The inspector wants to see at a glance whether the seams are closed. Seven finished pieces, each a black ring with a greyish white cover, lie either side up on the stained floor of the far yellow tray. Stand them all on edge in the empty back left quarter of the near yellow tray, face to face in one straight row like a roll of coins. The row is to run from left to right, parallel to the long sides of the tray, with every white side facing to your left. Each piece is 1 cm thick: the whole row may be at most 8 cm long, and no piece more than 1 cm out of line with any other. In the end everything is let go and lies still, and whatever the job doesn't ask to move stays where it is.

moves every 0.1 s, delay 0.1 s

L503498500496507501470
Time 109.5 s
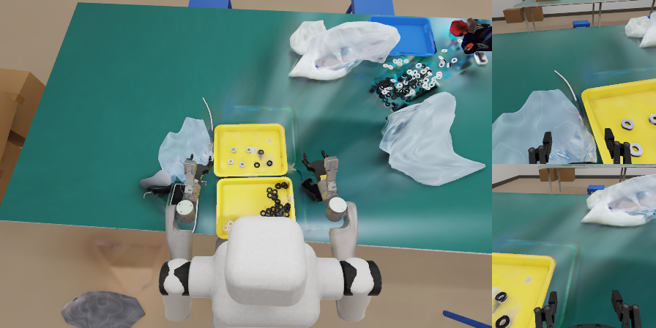C569 R569767366484527595599501516070e586759225 L453774365511529595599501488070e440764226

L505496501492515501470
L504493503489522504479
L504495503487526506495
L502496504487528509500
L501497504487529510500
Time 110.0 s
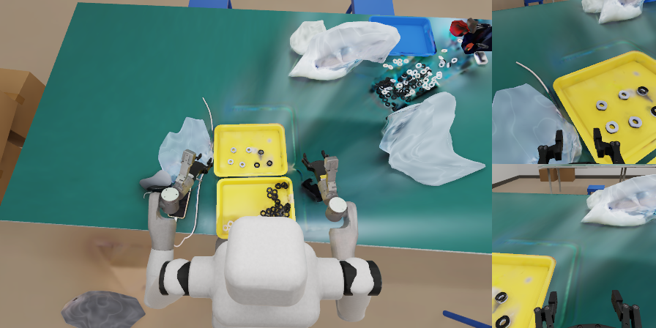C569 R569767366484527595599501516070e586759225 L459774364544549575587499450041e421757239

L503498504488529512500
L503499505489528513500
L504501505490529515500
L504501506492529516500
L505500507494529516500
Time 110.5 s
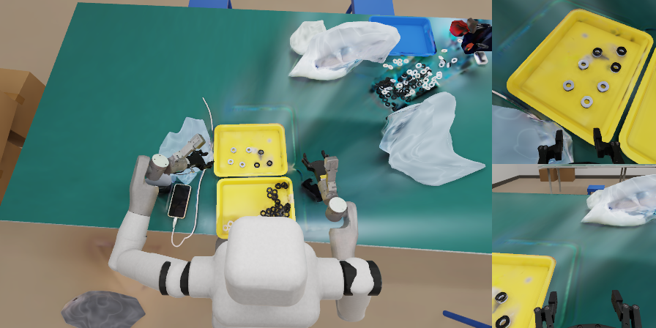C569 R569767366484527595599501516070e586759225 L463776364560573533549499413041e402738267

L507498507495529516500
L509499507496529516500e509461555
L512499507498529516500e508444554
L507501506500529518500
L506502506502530519500
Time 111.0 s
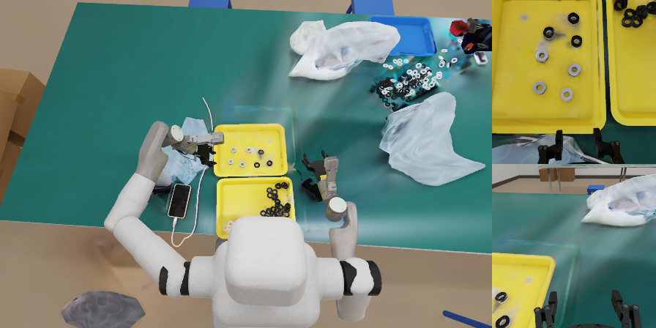C569 R569767366484527595599501516070e586759225 L467778365545589499498500400041e406719293

L508502506504530519500
L508502506505530518500
L509503505506530517500
L509503505508530516500
L509505504510530515500
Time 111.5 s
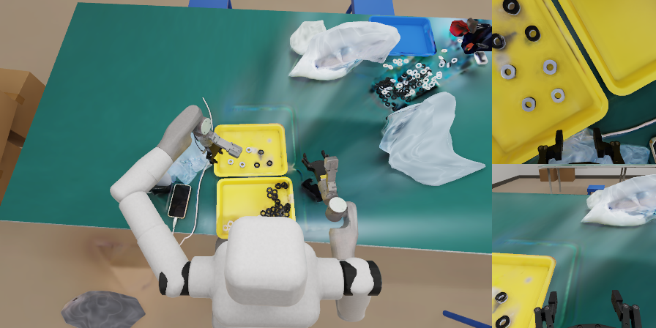C569 R569767366484527595599501516070e586759225 L471781367513599493447501415041e418700308

L511506503511530514500
L512506502512530512500e514477508
L513506501512530510500e511474505
L507505502514530510500
L508506502515530508500
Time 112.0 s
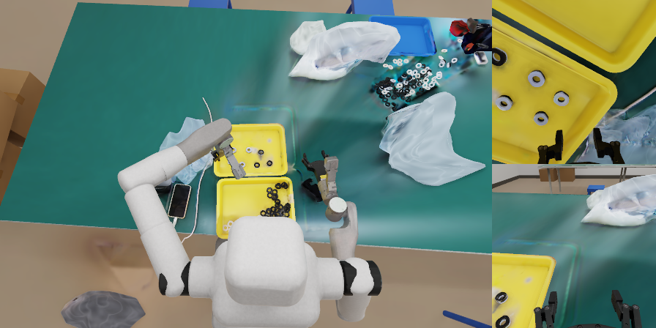C569 R569767366484527595599501516070e586759225 L476784370493599515411501454041e423693311

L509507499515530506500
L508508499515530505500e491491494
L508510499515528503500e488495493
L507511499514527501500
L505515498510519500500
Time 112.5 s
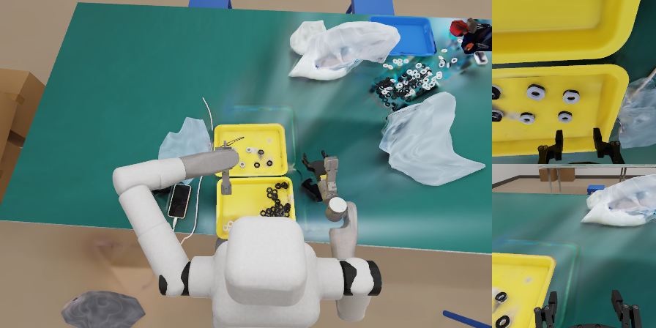C569 R569767366484527595599501516070e586759225 L482787372503589546400500506041e420690309

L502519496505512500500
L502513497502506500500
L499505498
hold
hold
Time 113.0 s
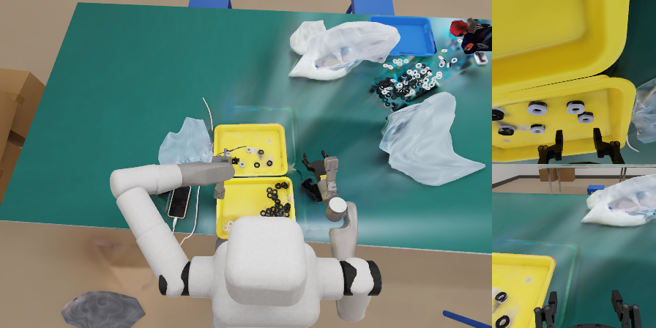C569 R569767366484527595599501516070e586759225 L483792371508587549401500517041e418693308

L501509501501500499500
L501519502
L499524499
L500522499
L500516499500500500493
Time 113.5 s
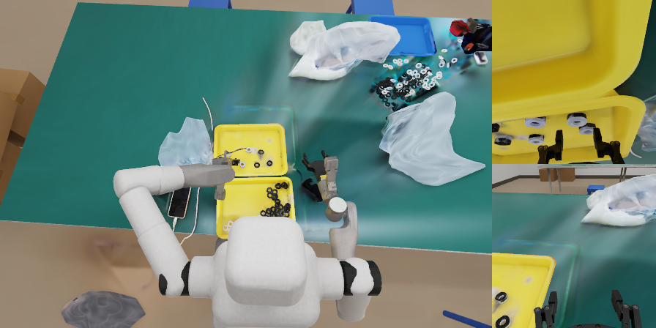C569 R569767366484527595599501516070e586759225 L483799371509586550401501517041e419696309

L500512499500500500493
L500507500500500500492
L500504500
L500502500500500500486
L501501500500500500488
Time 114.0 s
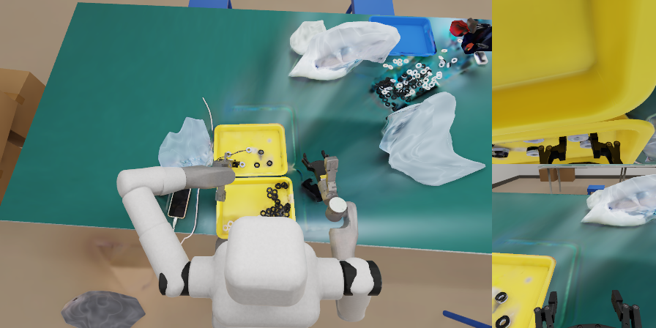C569 R569767366484527595599501516070e586759225 L483803371509586550401501516028e420698310

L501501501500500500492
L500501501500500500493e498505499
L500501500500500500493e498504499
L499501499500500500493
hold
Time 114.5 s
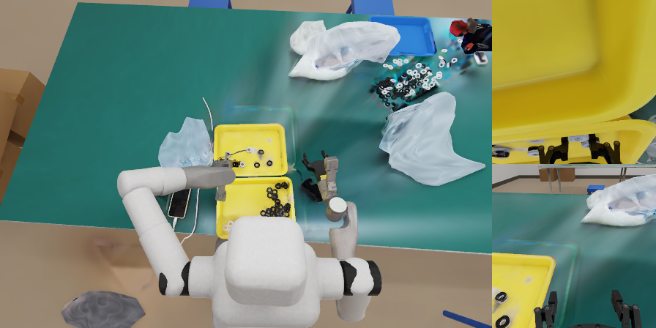C569 R569767366484527595599501516070e586759225 L483803371509586550401501517026e420698310

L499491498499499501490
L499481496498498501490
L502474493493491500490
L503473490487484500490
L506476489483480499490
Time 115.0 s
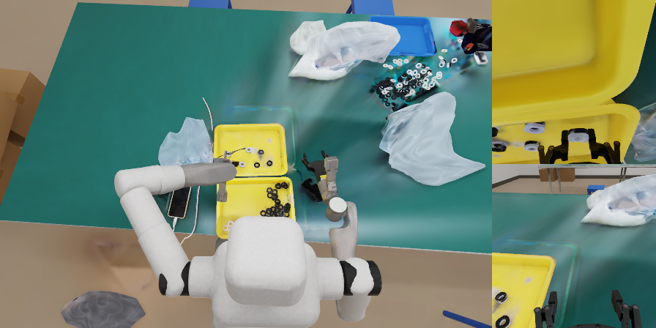C569 R569767366484527595599501516070e586759225 L482796366501592539400500503026e420695310

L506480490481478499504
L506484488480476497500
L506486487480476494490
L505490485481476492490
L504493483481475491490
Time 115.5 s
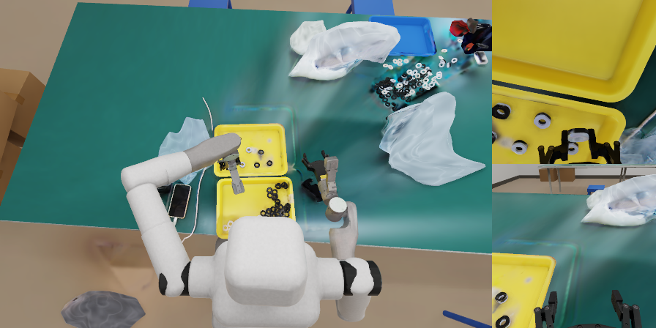C569 R569767366484527595599501516070e586759225 L484789357500600501408500461026e424694312

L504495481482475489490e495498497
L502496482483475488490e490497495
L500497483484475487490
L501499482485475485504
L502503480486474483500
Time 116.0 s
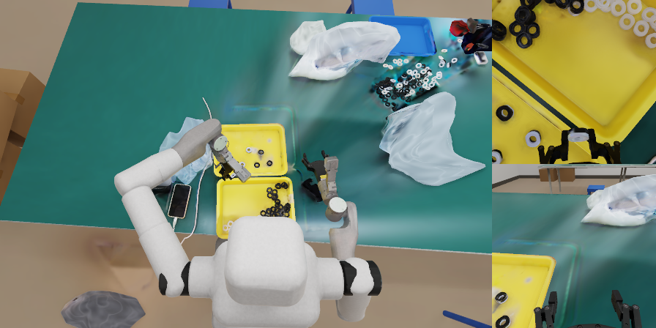C569 R569767366484527595599501516070e586759225 L487787346529593476434500425026e418697308

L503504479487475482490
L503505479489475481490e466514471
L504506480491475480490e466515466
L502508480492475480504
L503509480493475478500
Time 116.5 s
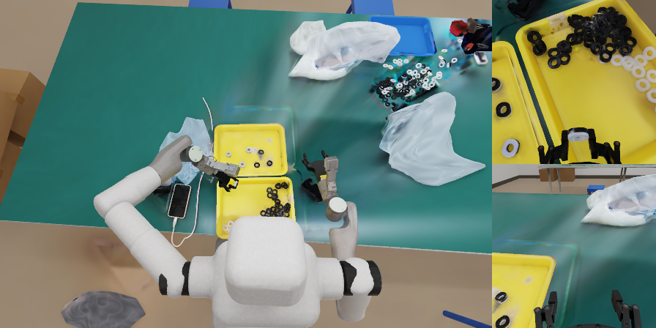C569 R569767366484527595599501516070e586759225 L490789337569571483475501403026e403705294

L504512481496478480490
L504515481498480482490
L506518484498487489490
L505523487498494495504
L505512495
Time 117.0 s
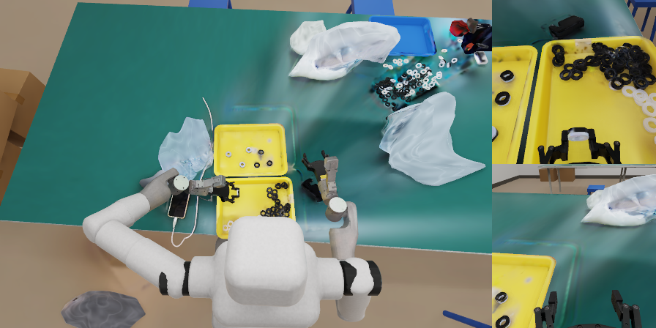C569 R569767366484527595599501516070e586759225 L493796330587550503504500400026e395712282

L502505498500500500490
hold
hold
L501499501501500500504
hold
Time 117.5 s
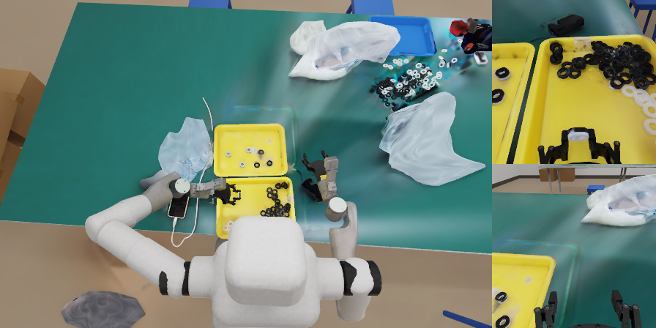C569 R569767366484527595599501516070e586759225 L493798329587550503504500400026e396713283

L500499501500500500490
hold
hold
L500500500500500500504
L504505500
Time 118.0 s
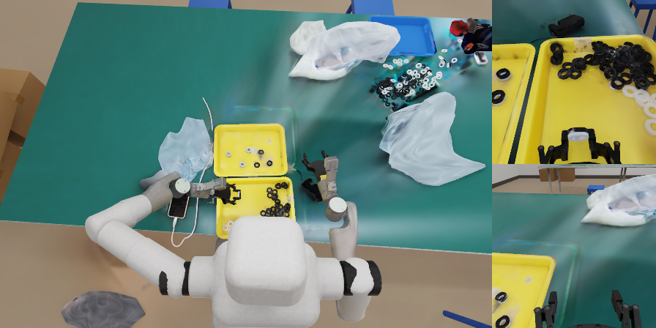C569 R569767366484527595599501516070e586759225 L493798329587550503504500400026e396714283

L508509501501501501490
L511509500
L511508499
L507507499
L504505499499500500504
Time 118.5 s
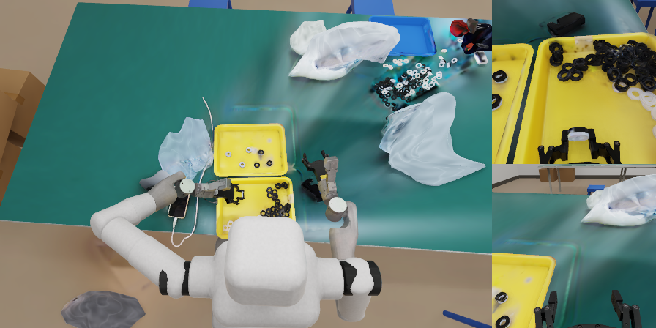C569 R569767366484527595599501516070e586759225 L498801330586550503503501400026e398716285

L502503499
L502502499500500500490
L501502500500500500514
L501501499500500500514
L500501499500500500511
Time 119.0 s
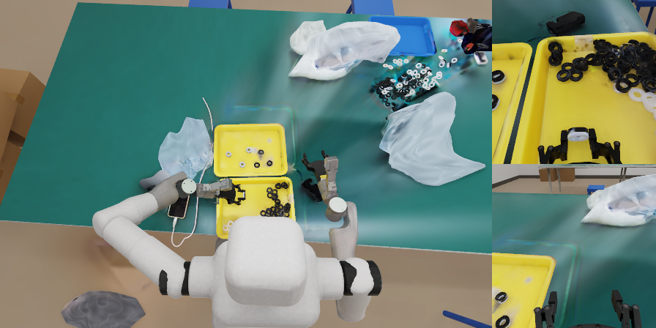C569 R569767366484527595599501516070e586759225 L498802330586550503503501400037e399716286

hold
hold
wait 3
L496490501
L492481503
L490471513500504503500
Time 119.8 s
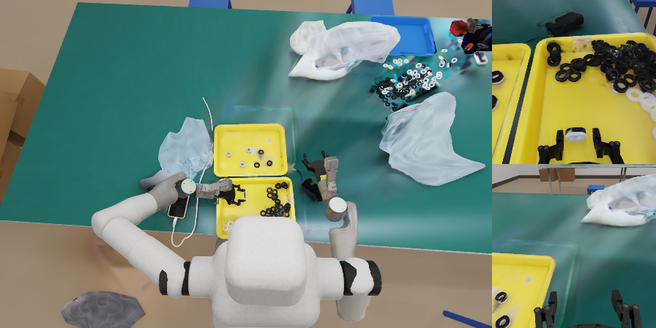C569 R569767366484527595599501516070e586759225 L496798330586552501501499400039e399714288

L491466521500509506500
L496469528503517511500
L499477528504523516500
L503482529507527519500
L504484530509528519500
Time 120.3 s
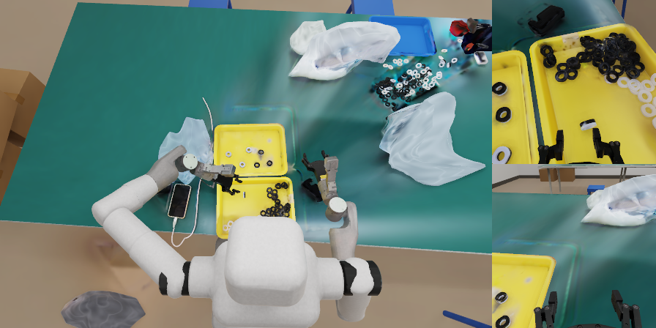C569 R569767366484527595599501516070e586759225 L494788340565572476465500406039e409706299

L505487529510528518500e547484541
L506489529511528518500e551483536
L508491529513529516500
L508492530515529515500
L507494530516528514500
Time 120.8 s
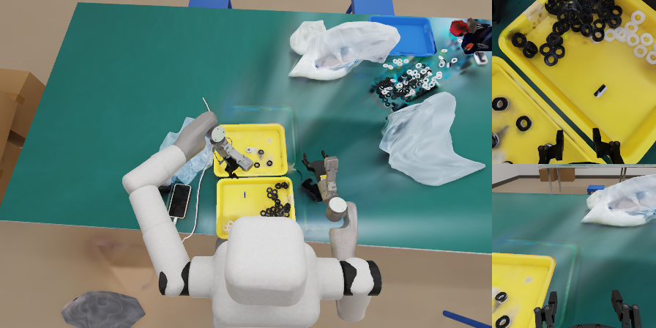C569 R569767366484527595599501516070e586759225 L495784352529591470426500432039e429698313

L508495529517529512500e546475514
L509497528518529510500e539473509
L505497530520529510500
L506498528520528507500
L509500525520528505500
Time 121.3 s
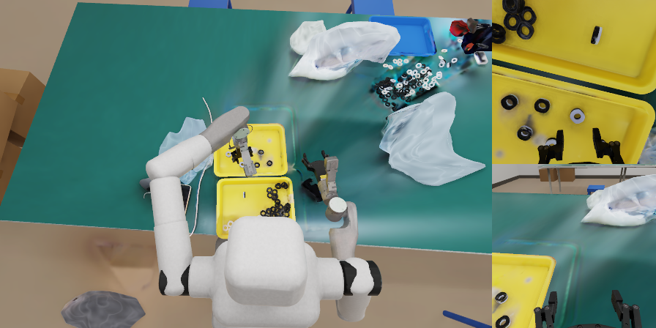C569 R569767366484527595599501516070e586759225 L498784368502600496402501478039e444689318

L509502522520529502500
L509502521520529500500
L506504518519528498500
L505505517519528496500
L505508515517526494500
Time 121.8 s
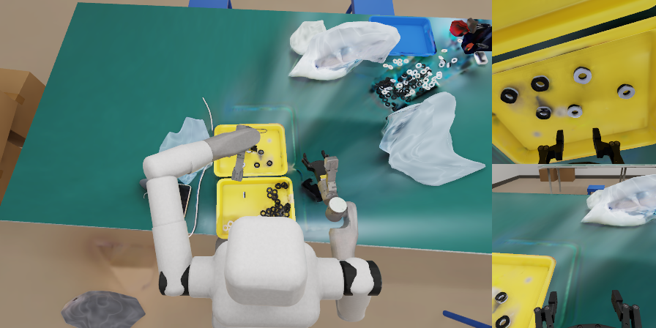C569 R569767366484527595599501516070e586759225 L503785380510594532405500531039e442686317

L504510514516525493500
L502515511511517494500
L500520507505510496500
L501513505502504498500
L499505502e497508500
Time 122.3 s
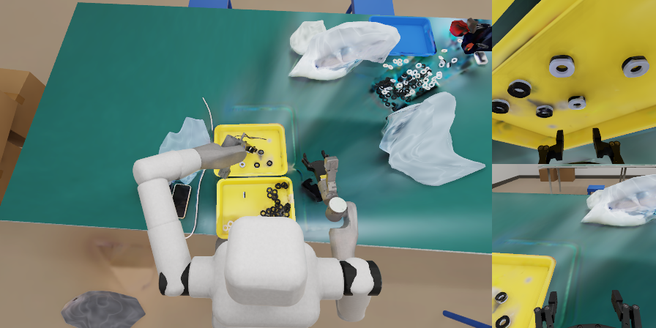C569 R569767366484527595599501516070e586759225 L504792385528586542417500556039e435690316

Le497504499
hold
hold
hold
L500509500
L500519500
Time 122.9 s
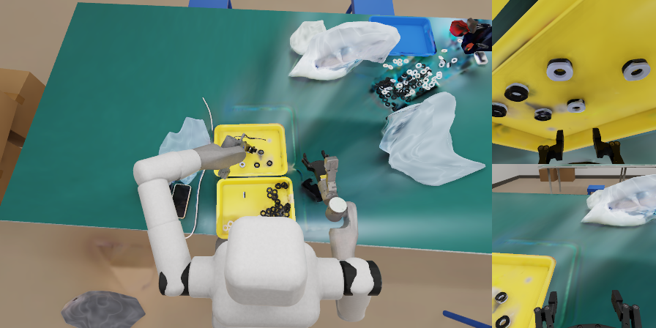C569 R569767366484527595599501516070e586759225 L504792386528586543417500556039e435692316

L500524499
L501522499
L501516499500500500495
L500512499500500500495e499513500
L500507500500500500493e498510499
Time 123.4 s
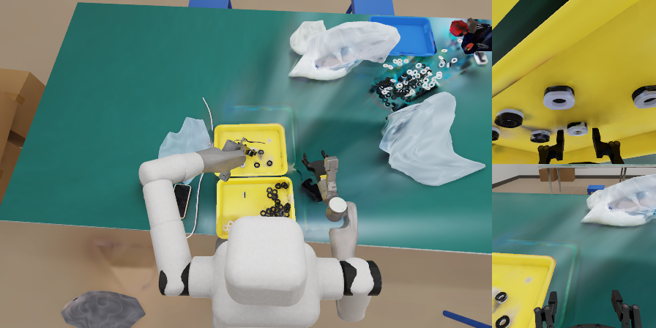C569 R569767366484527595599501516070e586759225 L505802385528586542417500556034e436698317

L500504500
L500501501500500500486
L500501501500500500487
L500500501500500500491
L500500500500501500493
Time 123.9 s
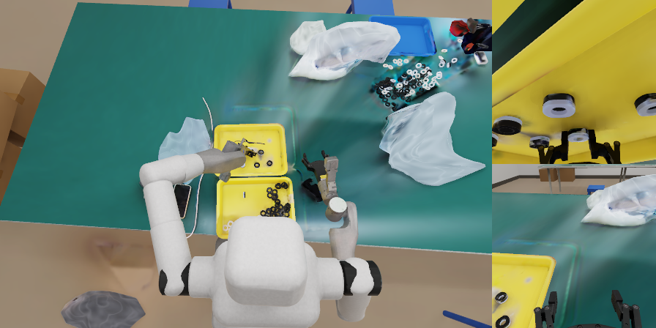C569 R569767366484527595599501516070e586759225 L504803386528586543417500555026e436699317

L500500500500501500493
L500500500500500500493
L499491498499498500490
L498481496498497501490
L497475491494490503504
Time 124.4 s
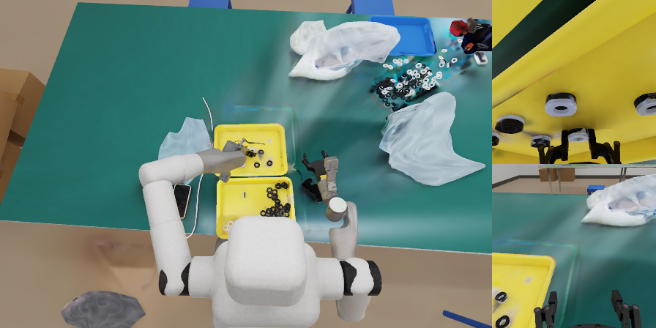C569 R569767366484527595599501516070e586759225 L504800384527587541416500554026e436698317

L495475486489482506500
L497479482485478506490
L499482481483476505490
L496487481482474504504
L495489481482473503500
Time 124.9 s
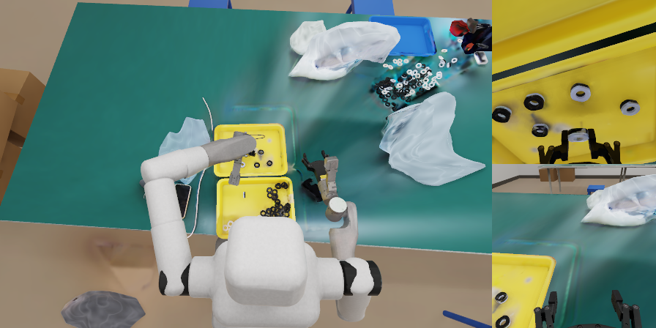C569 R569767366484527595599501516070e586759225 L500792374504598520401501514026e440693318

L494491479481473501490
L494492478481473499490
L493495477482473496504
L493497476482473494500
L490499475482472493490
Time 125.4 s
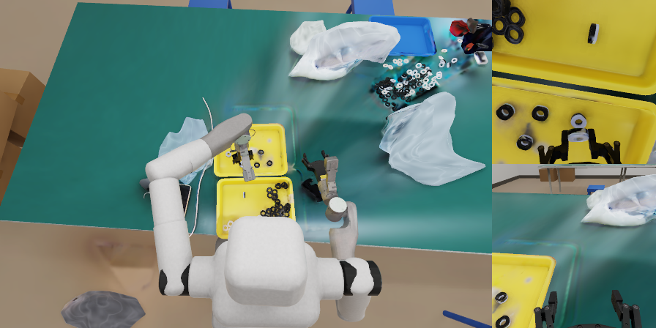C569 R569767366484527595599501516070e586759225 L496788359508598483408501461026e438695317

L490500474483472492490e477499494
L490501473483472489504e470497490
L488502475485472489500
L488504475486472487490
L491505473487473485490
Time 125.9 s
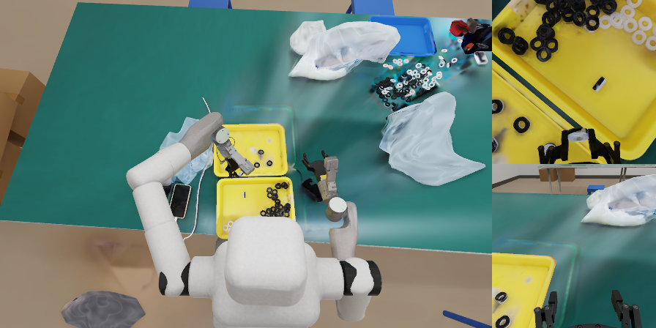C569 R569767366484527595599501516070e586759225 L493788346541585469438501421026e422698309

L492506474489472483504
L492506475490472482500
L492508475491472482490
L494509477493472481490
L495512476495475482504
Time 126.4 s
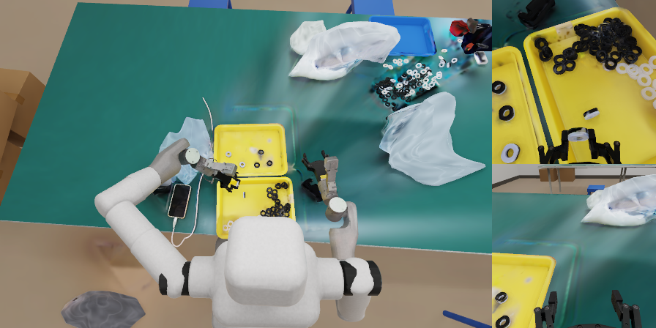C569 R569767366484527595599501516070e586759225 L491791337575564486480502402026e404705295

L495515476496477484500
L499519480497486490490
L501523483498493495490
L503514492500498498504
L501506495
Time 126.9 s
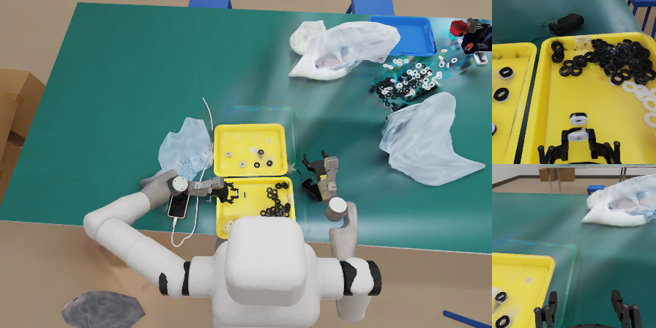C569 R569767366484527595599501516070e586759225 L491798329586550502502500400026e396711284

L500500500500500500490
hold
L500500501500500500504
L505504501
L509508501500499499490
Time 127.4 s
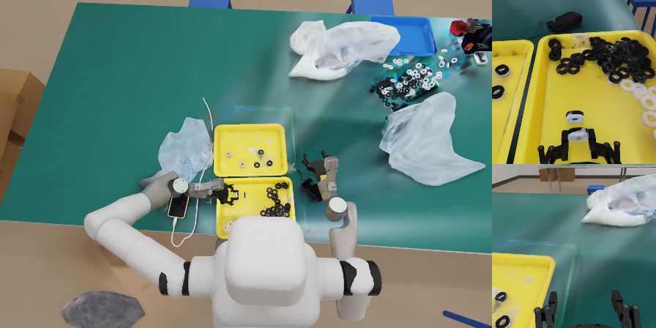C569 R569767366484527595599501516070e586759225 L491799329586551502502500400026e397712285

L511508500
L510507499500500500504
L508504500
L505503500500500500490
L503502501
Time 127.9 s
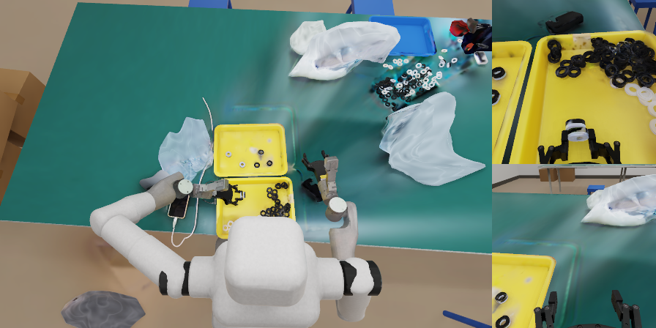C569 R569767366484527595599501516070e586759225 L496802329587550503503500400026e398714287

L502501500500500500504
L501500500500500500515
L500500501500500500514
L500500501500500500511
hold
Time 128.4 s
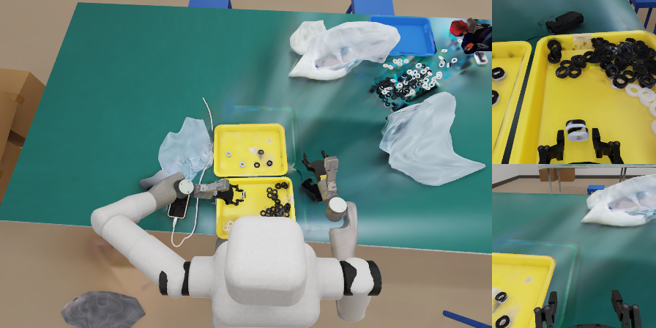C569 R569767366484527595599501516070e586759225 L496802330587550503503501400039e398714287

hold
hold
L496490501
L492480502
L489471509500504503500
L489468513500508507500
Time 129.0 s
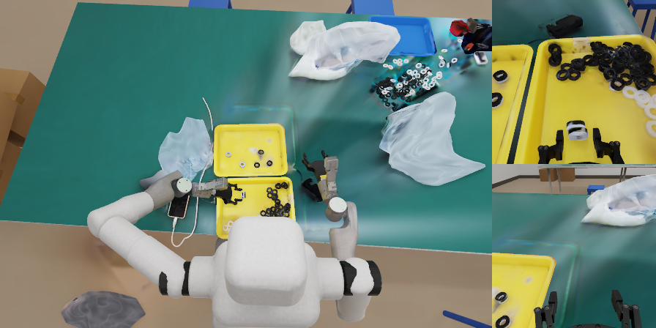C569 R569767366484527595599501516070e586759225 L493796329586551499500499400039e399710288

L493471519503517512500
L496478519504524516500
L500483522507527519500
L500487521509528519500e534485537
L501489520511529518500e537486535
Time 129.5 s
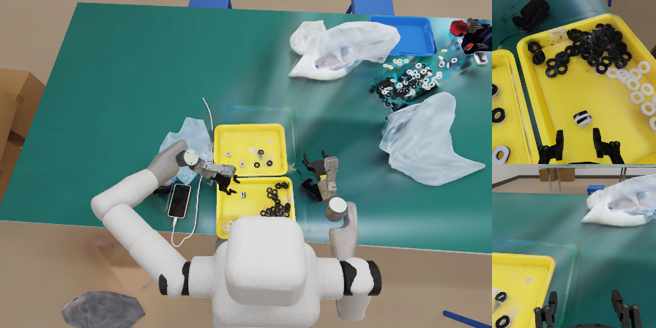C569 R569767366484527595599501516070e586759225 L490787337557577471455500411039e409700300

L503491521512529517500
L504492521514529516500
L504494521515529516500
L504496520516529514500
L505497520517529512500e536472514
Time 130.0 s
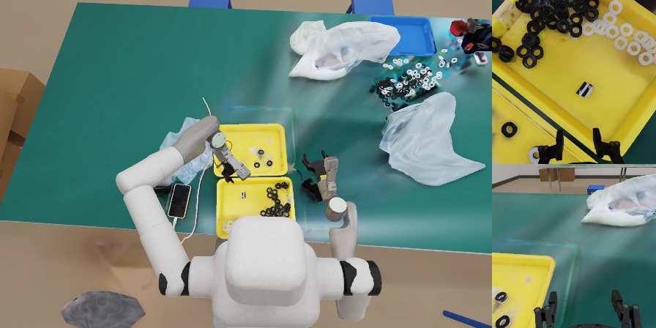C569 R569767366484527595599501516070e586759225 L492784347518595474417501445039e426692312

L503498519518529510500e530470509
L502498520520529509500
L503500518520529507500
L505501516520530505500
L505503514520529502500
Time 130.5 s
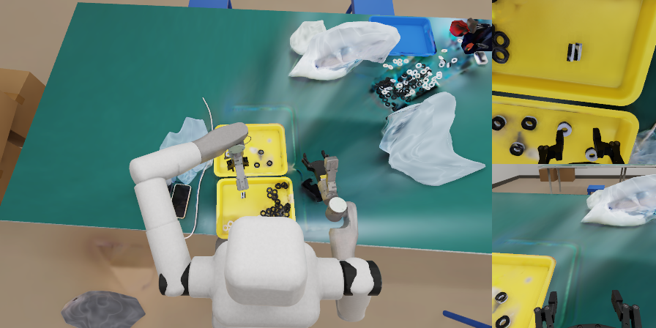C569 R569767366484527595599501516070e586759225 L493784358500600507400500495039e433683314

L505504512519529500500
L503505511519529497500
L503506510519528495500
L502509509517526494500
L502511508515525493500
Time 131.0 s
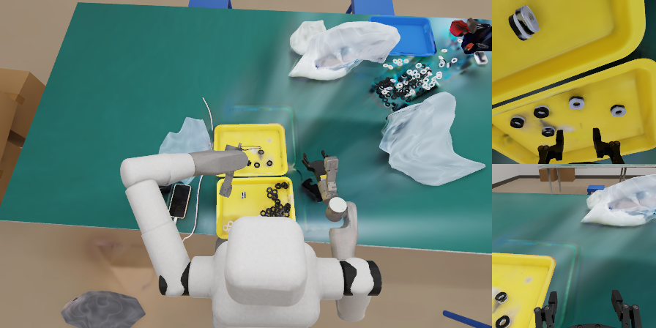C569 R569767366484527595599501516070e586759225 L497786365516592536409500541039e427683312

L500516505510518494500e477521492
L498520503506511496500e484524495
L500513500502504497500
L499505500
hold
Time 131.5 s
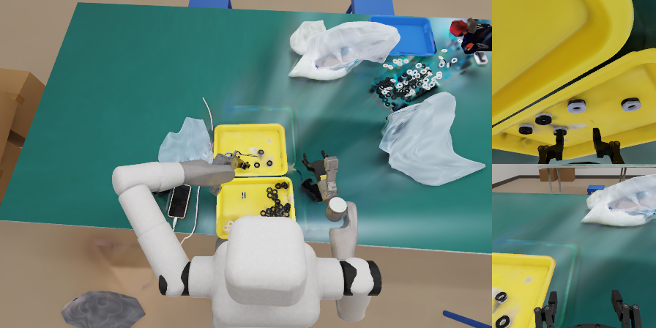C569 R569767366484527595599501516070e586759225 L497792367529586542418500558039e421690310

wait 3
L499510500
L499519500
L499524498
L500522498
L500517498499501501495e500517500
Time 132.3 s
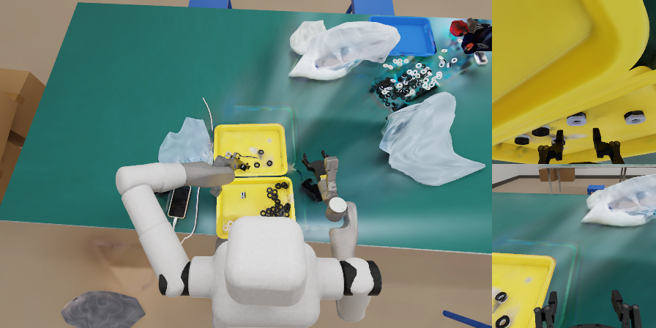C569 R569767366484527595599501516070e586759225 L497799368530586542418501557039e422694310

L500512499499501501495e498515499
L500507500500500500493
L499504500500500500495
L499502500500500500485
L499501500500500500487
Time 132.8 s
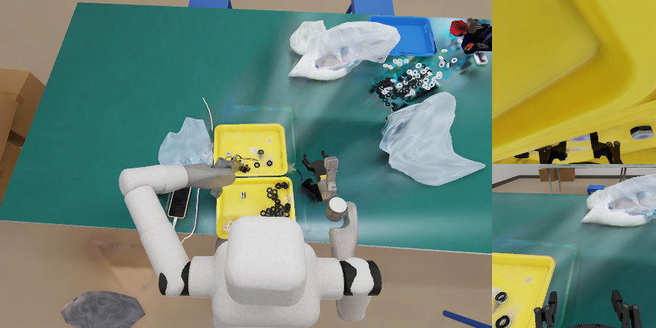C569 R569767366484527595599501516070e586759225 L497803367530586541418501558028e422698311

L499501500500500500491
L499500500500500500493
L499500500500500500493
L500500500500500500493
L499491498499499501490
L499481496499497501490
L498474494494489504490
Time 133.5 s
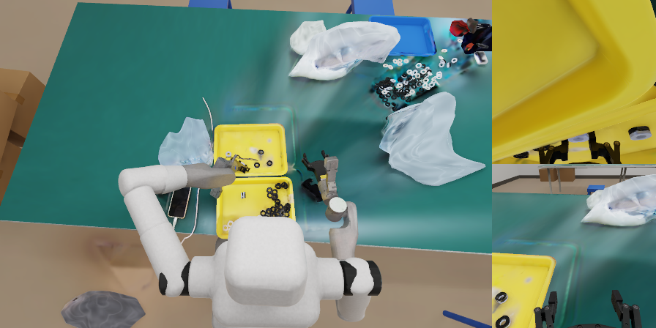C569 R569767366484527595599501516070e586759225 L496799366525588540415501553026e423696311

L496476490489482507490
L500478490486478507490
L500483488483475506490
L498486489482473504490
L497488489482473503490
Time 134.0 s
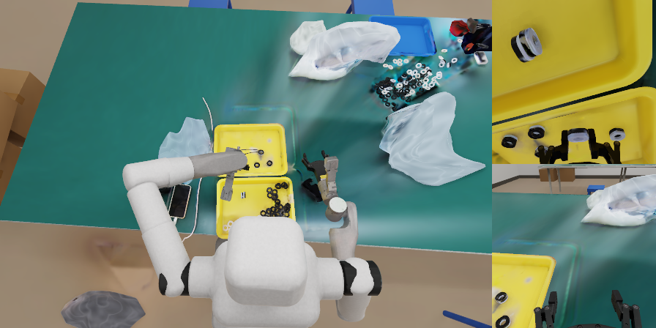C569 R569767366484527595599501516070e586759225 L493791358503599516401501511026e427692313

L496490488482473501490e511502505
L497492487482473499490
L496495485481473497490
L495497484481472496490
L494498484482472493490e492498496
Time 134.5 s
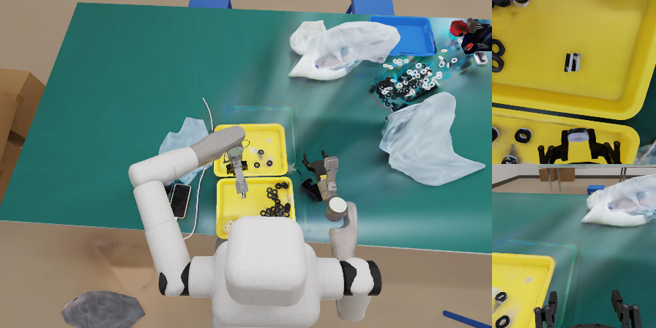C569 R569767366484527595599501516070e586759225 L491788350505599485406500467026e429693314

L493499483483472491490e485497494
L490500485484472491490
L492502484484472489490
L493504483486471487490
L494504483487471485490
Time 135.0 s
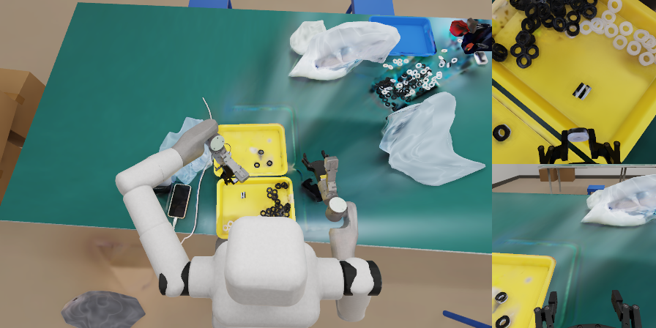C569 R569767366484527595599501516070e586759225 L489789341537587468434501425026e418697308

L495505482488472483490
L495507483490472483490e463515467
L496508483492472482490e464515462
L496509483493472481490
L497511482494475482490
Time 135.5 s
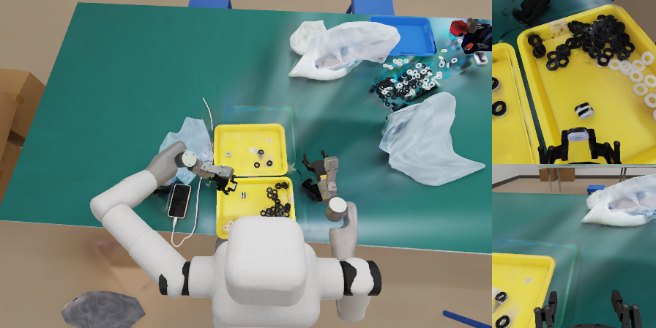C569 R569767366484527595599501516070e586759225 L488791335575564486480502402026e401704293

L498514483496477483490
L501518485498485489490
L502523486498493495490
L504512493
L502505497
